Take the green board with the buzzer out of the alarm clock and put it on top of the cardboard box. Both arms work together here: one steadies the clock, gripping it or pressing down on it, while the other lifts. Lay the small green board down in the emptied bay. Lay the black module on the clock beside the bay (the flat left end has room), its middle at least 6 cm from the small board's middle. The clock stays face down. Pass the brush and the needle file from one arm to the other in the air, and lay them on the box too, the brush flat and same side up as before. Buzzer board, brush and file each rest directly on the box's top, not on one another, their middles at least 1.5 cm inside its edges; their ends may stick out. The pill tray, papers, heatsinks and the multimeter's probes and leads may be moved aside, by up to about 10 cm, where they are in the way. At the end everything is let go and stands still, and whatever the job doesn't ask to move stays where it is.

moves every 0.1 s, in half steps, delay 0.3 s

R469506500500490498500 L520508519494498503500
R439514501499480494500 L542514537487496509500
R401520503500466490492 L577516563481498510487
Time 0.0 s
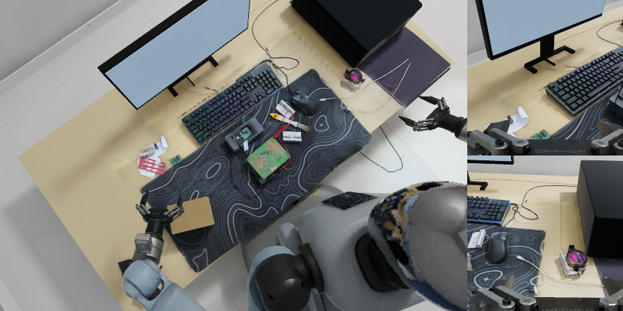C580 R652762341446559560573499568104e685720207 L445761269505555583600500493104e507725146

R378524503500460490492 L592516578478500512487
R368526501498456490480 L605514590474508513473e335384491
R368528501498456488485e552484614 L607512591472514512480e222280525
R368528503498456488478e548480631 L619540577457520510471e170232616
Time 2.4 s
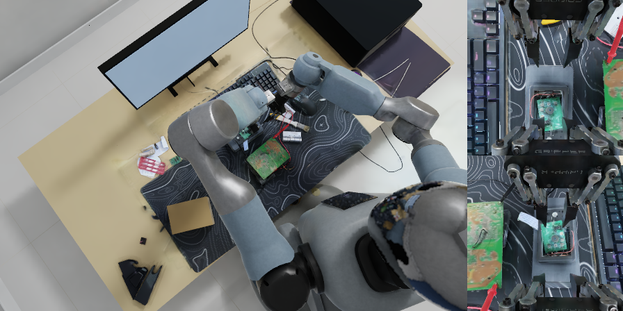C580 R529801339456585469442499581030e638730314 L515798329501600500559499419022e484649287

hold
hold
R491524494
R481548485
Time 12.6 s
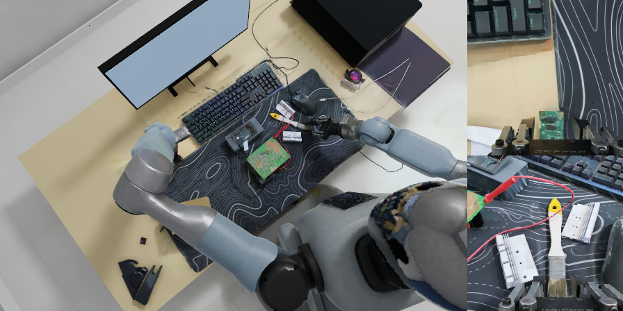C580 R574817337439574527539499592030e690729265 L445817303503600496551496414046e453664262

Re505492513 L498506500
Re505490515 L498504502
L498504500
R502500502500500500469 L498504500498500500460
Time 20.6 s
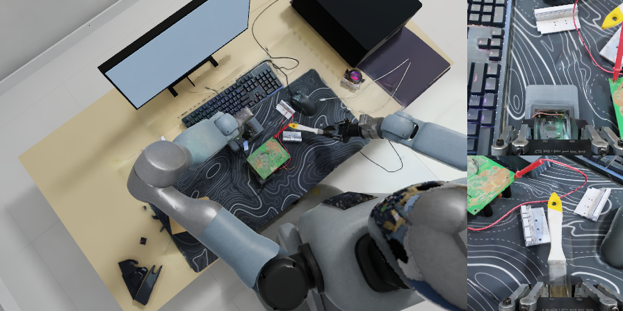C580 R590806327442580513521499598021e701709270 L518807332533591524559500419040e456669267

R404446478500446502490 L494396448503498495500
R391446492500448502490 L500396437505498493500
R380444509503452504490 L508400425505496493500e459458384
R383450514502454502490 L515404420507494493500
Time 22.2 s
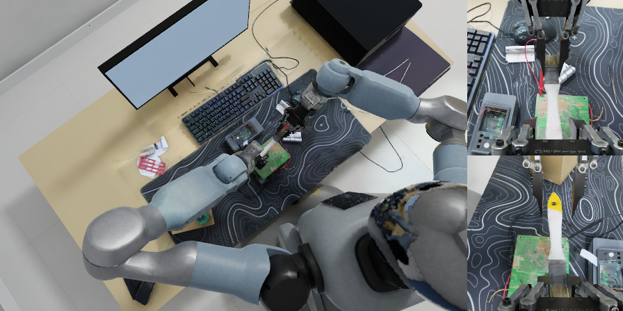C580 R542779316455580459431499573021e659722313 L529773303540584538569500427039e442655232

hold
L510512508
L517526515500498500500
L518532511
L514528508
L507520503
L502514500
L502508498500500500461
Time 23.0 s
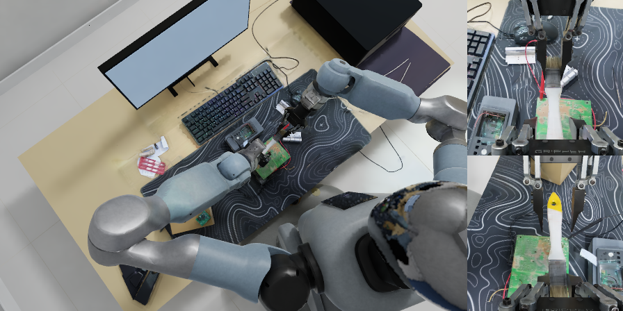C580 R542779316455580459431498573021e659722313 L531777306539584538569500428039e443657238

L502504498500500500461
L502502498500500500472
L500502498500500500484
L500502498500500500484
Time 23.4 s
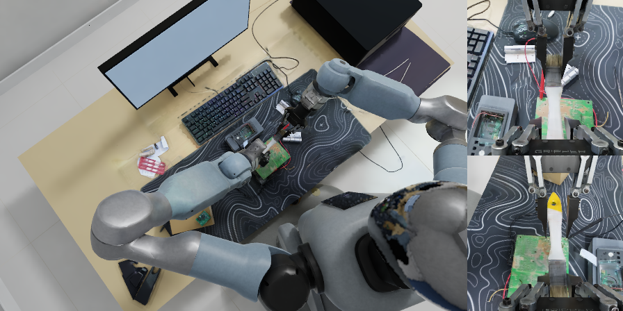C580 R542779316455580459431498573021e659722313 L532779306539584538569500428023e443658240

L500502498500500500484
R502500500500500498525
R502500500500500498525
R500500502500500500521
R498500502500500500506e507474515
R510480510e516460519 L480502479
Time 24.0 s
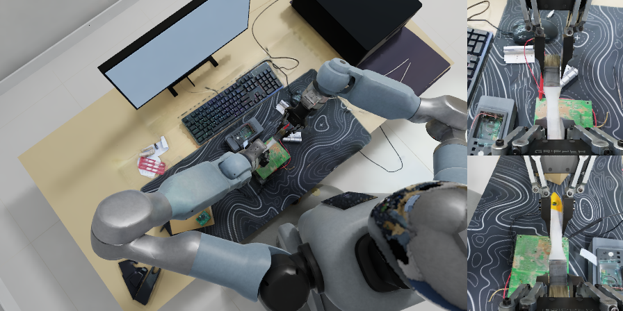C580 R542779316456580459431499573031e659721313 L532779306540583538569500428017e443659240

R525464524 L460502461
R546458526502500500500 L434498441
R561462523504500499500 L417494430500498500490
R586492514505502495486e570448484 L403492427500494500490
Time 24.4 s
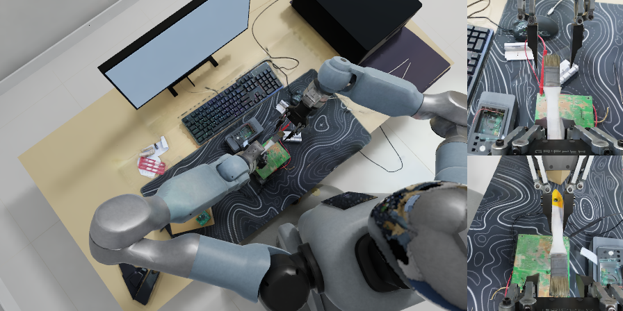C580 R544777317456580459431499572045e662717315 L529780304539584538569501428017e442659234

R598518500507500495486e578448473 L403486429500494498490e526612234
R603550484507498493481 L402482435502492498490e593714197
R594562472505498493488 L402478444503488495490e621680259
R589576463503500493485 L383478443504486497490e615592337
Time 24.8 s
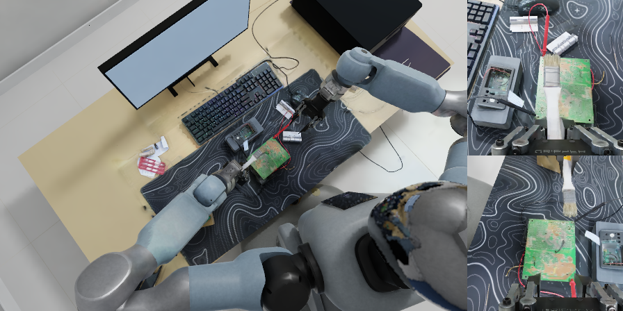C580 R559773321458582462431498573037e672709312 L511780288539584537569500427017e442664202

R583580464503500493490 L379486434500490502490
R573588457501500496494 L387490432500494502490
R565592457501500496500 L389494430500492502490
R551596456 L389504430500492502490
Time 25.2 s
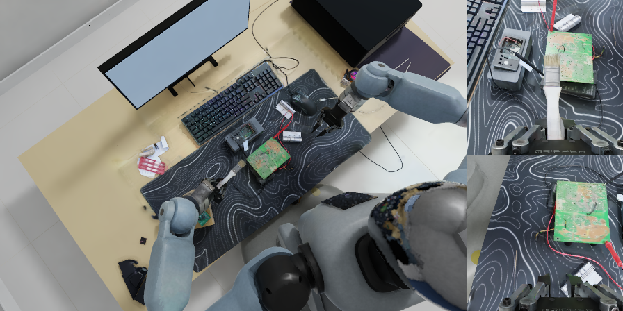C580 R578786318463586466431498572018e685704304 L492776275539583539572499430017e460690159

R533594457500500498500 L389510430500492500490
R512574465 L391528431500492500490
R494552471e490532492 L393542433498494500490
R490526488e493522493 L423556448
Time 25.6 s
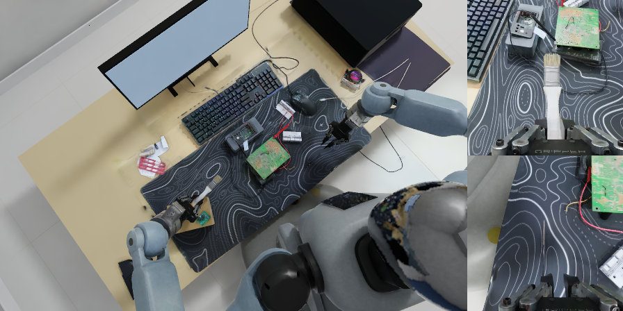C580 R590805311465588468430498572014e690704297 L471776261538583541574500432017e471691148

R495508495 L449564465498496500490
R496498503 L477552486
R496498503 L491536496
L498516502
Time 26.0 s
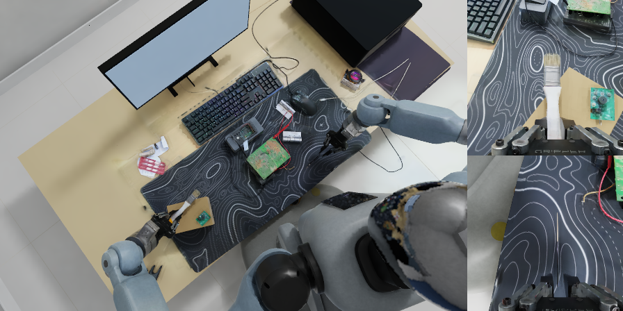C580 R591815306466588468430499571014e689709296 L454785249536583542576500435017e472691147

L498504502
L497498505
L497498505
L499498504
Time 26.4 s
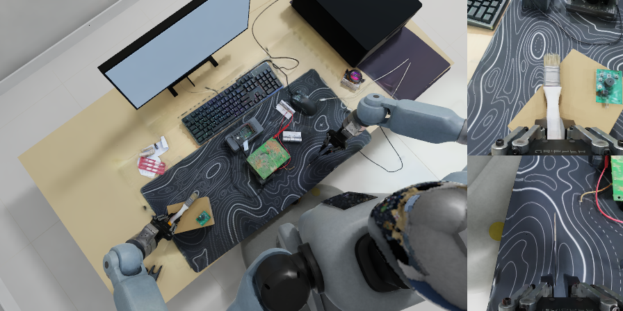C580 R590814307466588468430499572014e689709296 L452791247536583542576500435017e471692148

hold
hold
hold
L500500500500500500516
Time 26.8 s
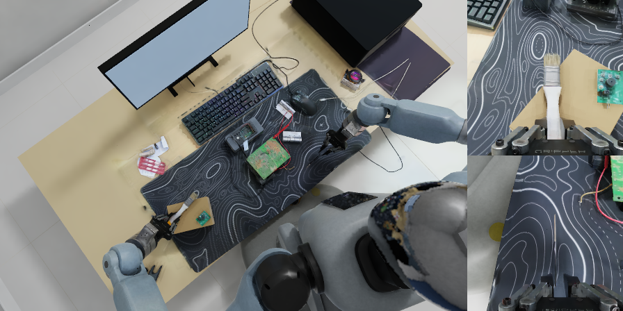C580 R590814307465588468430499572014e689708296 L452791248536583542576500435017e471692148

L500500500500500500516
L500498500500500500514
L500498498500500500505
L490478490
L482458479
L460452461496494503500
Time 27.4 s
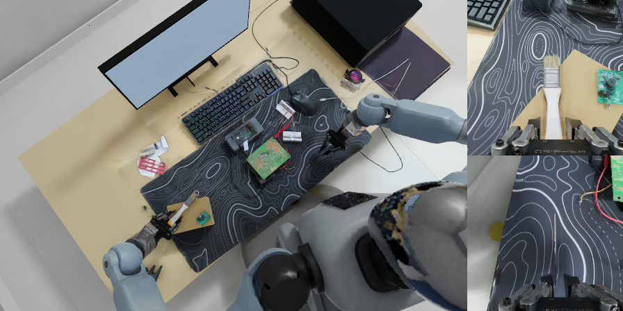C580 R590814307465588468430499572014e689708296 L452791248536583542576500435031e471692148

L445456447494488503500
L422482433487476507500
L406508424481466510500
L404538425478464510505
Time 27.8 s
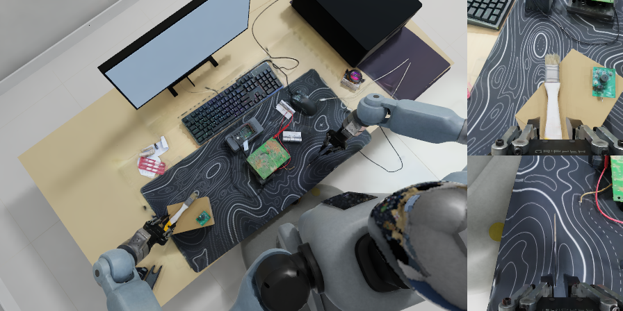C580 R590814307465588468430499572014e689708296 L447783243535584542577499437032e473690145

L407556430478464510505e491486504
L419574438478464510505e480494512
L426584441477466508500
L443594458481474506500
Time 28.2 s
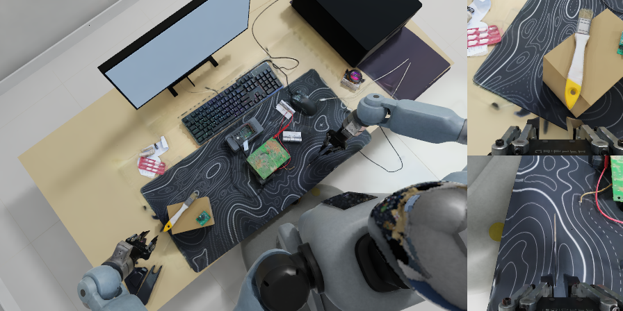C580 R590814307465588468430499572014e689708296 L426788228517592536591499459036e475689144

L452598475487478507500
L478580490493486503500
L494560499496494501500
L499530504
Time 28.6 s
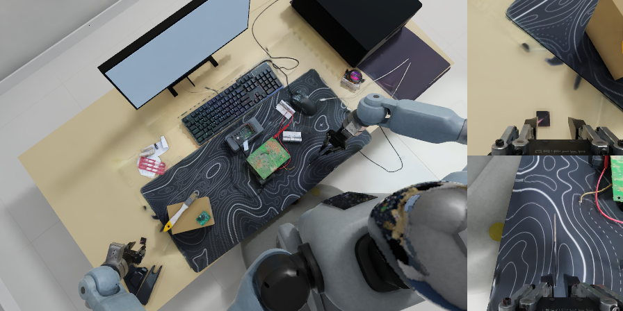C580 R590814307465588468430499572014e689708296 L414804220506596527597500477038e470690148

L500510500
hold
hold
hold
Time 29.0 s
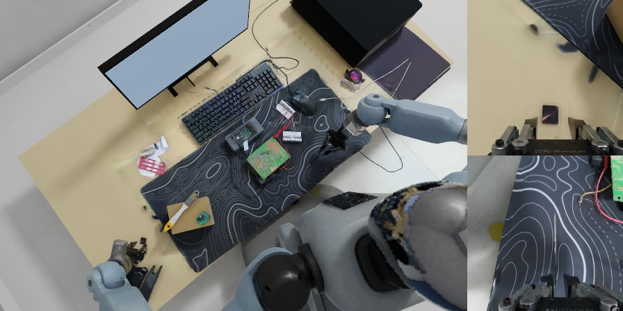C580 R590814307465588468430499572014e689709296 L413814220504597524598501481038e467693152

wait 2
R495508495 L499512504
R490518490 L499524506500502500500
R489522486 L499526506
R491522485 L499522504
R494516491 L498514502
R497512494 L500510500
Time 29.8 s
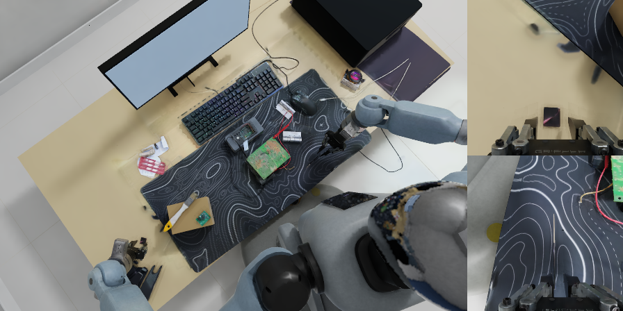C580 R589816306465588468430499572014e688710296 L412816221504597524598501480038e466694153

R500510498 L500508500
R500508498 L500506500
R500506498 L500504500
R500504498 L500504500
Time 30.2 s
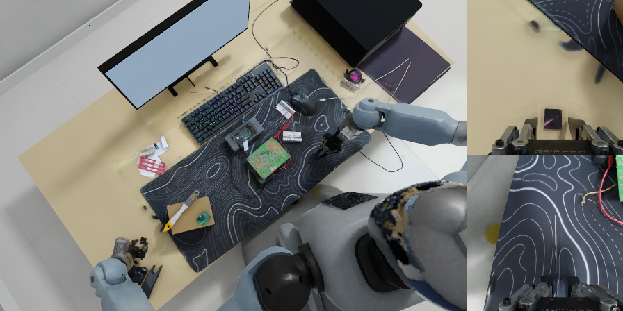C580 R588819305465588468430499572014e687711296 L412819221504597524598501480038e465696154

R500506498500500498485 L500504500500502498462
R500508498500502498485 L500502500500502498462
R504506497500500498493 L499502496498500500473
R504504497 L502502498500500500480
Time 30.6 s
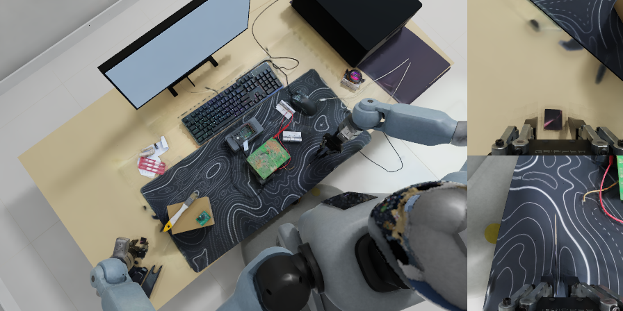C580 R588820305465588468430499572011e687712296 L412820222505597525598500480033e465696155

R504504497 L502502498500500500480
R504504497 L502502498500500500480
R504504497 L501502496
R504504497 L501500496
R504504497
R504504497
R504504497
R504504497
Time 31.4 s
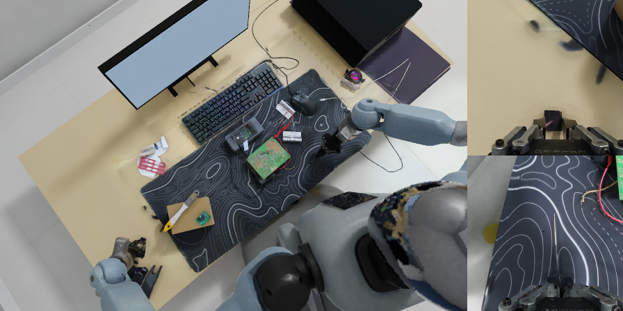C580 R587820305465588468431499572001e687712296 L412820222505597525598500479021e465696155

R504504497
R504504497
R504504497
R502482498 L500478502
R500458498 L501456504
R471428506 L509432539502506500490
R445412513 L519420568502510500490
R419410515 L534428601504516501490
R408418518 L545440618506520501490
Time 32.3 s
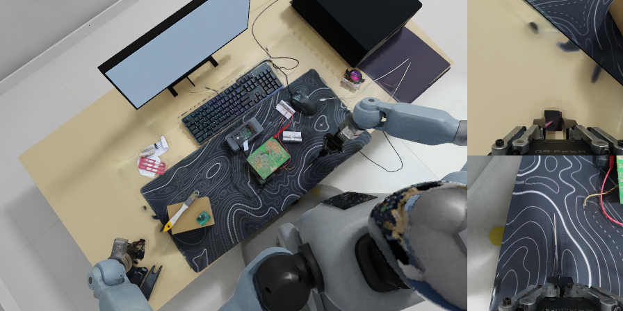C580 R588815304467589467431501572001e687711297 L413815221506597524598499480021e465694154

R397426518501500504499e444536535 L558456621506522497490
R396430520e434536539 L563464624506522497490
R396436520 L570474619504522499490
R397440526 L575480616504522499490
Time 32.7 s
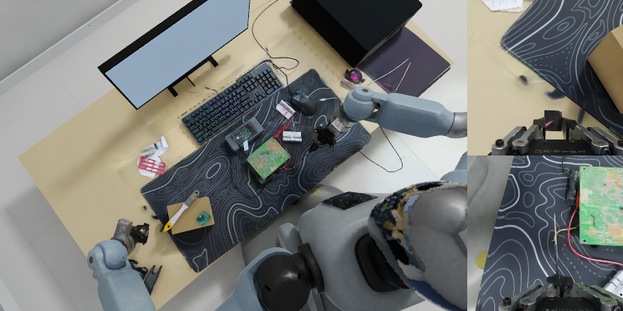C580 R573799307467589467431501572001e681712303 L420803239508597524595499470021e462690156

R401446525 L582482610506522497490
R406448522 L583484606504524497490
R430462516502502502499 L589488601504524499490e435402627
R451472511e462476534 L588490597504524499490
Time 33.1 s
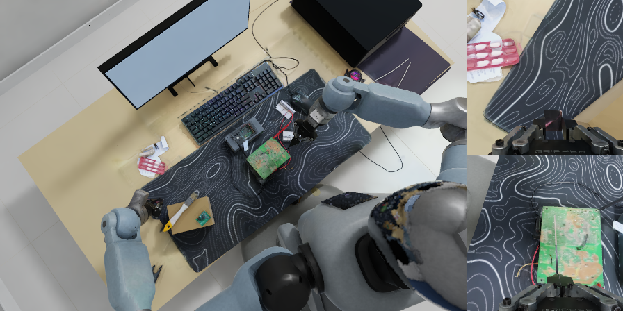C580 R552787310466588467431500572001e666718312 L434798262513596525590499456021e452685169

R477488506e484470525 L599500583500524498490
R493494507 L596502577500524500490e479426657
L603502580502524498490e493456642
L601504578502522498490
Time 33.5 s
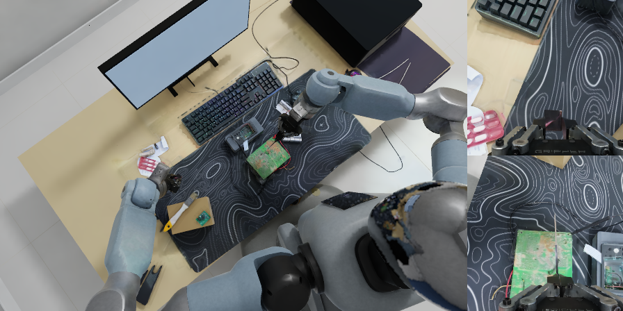C580 R539780312465588468432499573001e655717318 L452796283519595526583499444021e441669193

Re500480510 L605506582504522497490
Re501476514 L608506583504522497490
L607514579504520497490
L605520580504520499490
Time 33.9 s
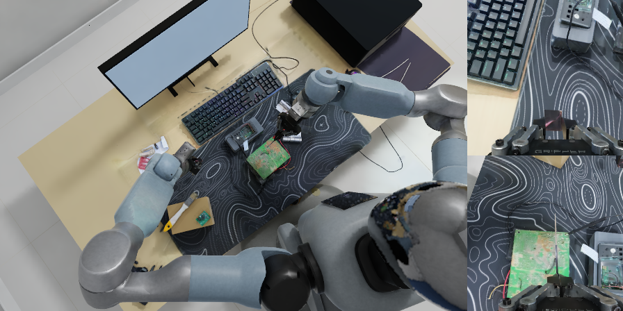C580 R539780313465588468432499573001e654715320 L471796300524594524573499432021e440660221

L588534565502516500490
L569542554502512498490e527542576
Re500478512 L534542528e514540542
Re500476512 L513534516
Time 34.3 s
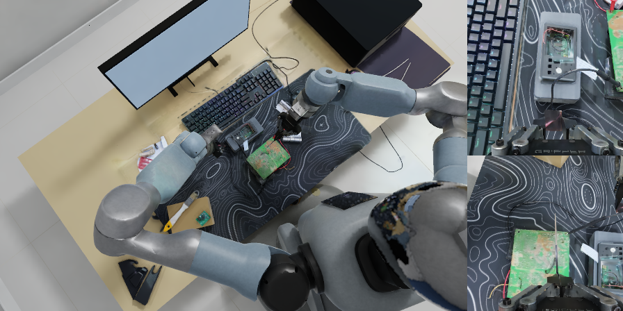C580 R539780313465588469432499573001e654712321 L495801316528593522561500421021e444663244

L502518508
L501506504
hold
hold
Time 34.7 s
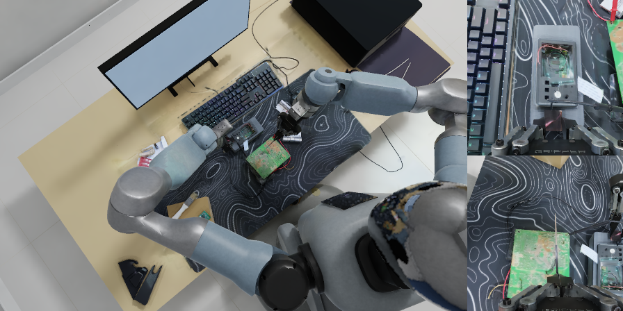C580 R539780313465588469432499573001e654710322 L499807320530593521560499420021e447669252

hold
hold
hold
hold
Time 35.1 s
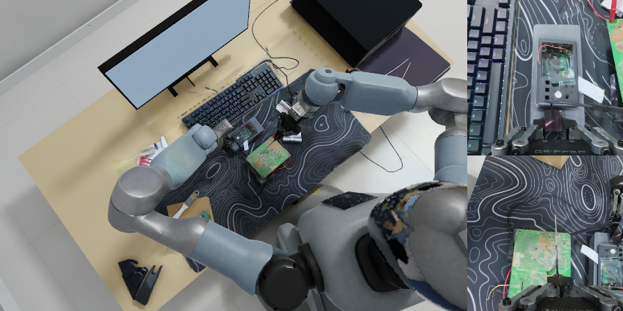C580 R539780313465588469432499573001e654710322 L499808320530593522560500420021e447669253

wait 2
L485486495
L471470487
L451466489
L444470494
L458482524
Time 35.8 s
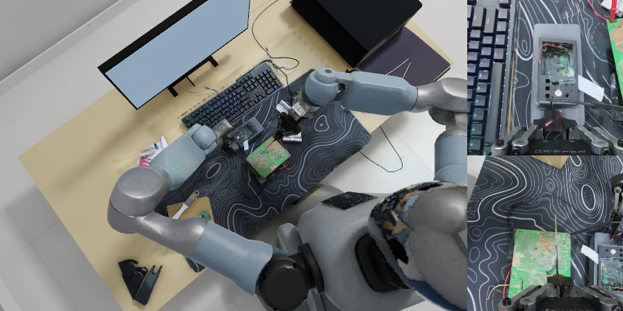C580 R539780313465588469432499573001e654709323 L497806319530593522560500420021e447668252

L475494552
L516504552
L542512537
L551514498
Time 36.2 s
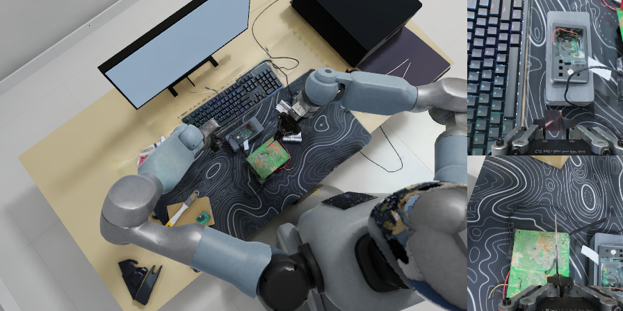C580 R539780313465588469432499573001e654709323 L489803320529593521560499420021e445665248

L544512475
L529516472
L519520480e497520494
L507512493e497514494
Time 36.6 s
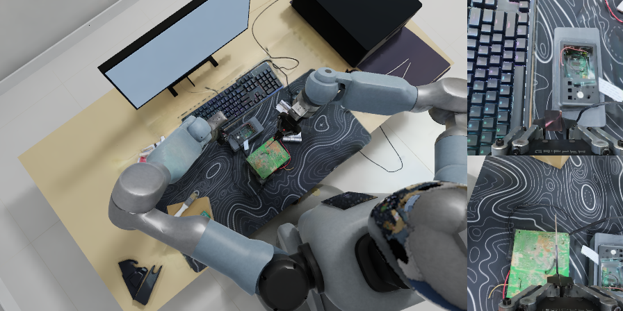C580 R539780313465588469432499573001e654709323 L495805325529593522560501420021e448668254

hold
L501496504
L501496504
L501496504
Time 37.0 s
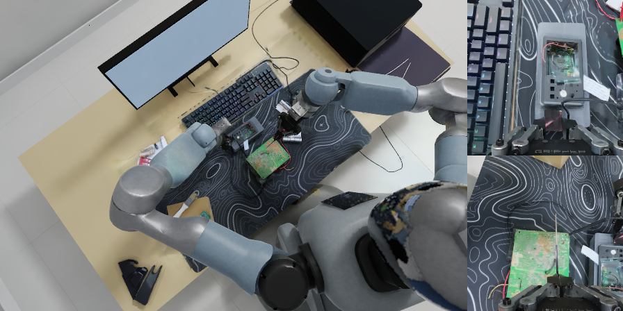C580 R539780313465588469432499573001e654709323 L498808321529593521560500420021e447670253

L498496502
hold
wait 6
L500500500500500500514
L500500500500500500511
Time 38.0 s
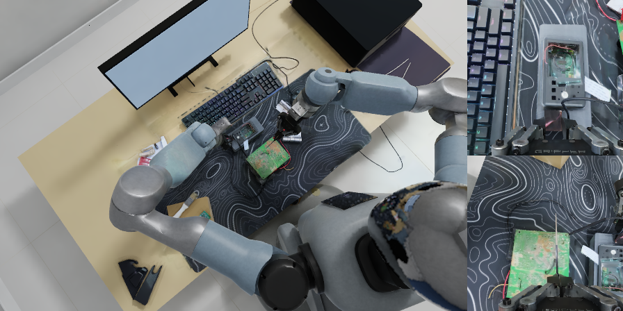C580 R539780313465588469432499573001e654709323 L498808322530593522560500420021e447670253

L500498500500500500509
hold
L497474494
L494450491
L494420481502500500500
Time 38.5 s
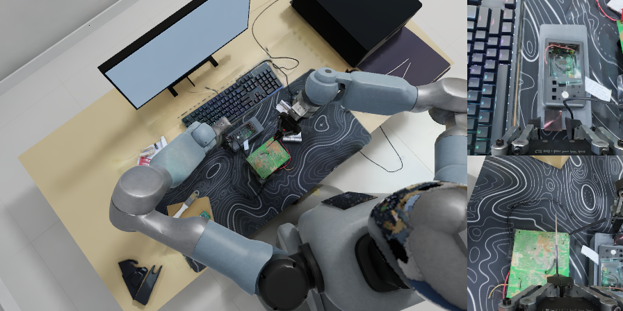C580 R539780313465588469432499573002e654709323 L498808322529593522560500420030e447669252

L496402468504500497500
L511394451505498495500
L523396441505496493500
L549404436506494491494
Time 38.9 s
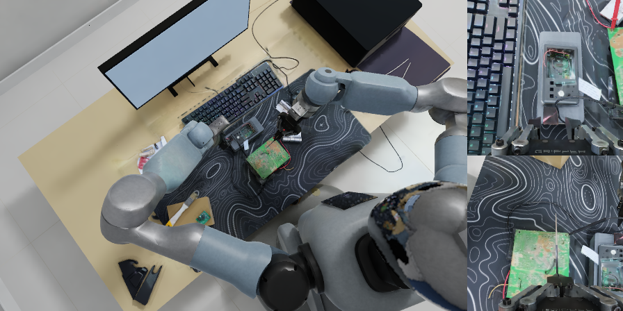C580 R539780313465588469432499573002e654709323 L496796319529593522560500420030e445664244

L563412437510494488494
L591430444511494486491
L605446453511492486494e498502449
L608478467508494488500e501494506
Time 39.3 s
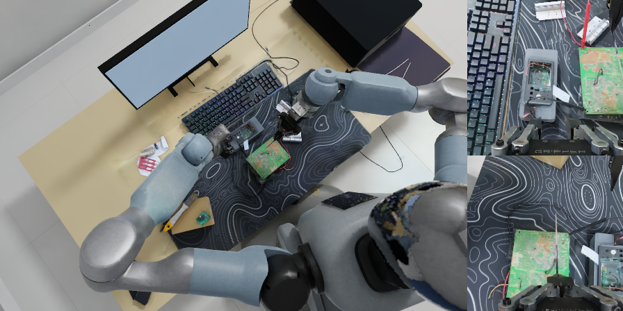C580 R539780313465588469432499573002e654709323 L501776308533590528564501423028e440657224

L596508482506496491500
L568532493503498493500
L545540500
L519526503
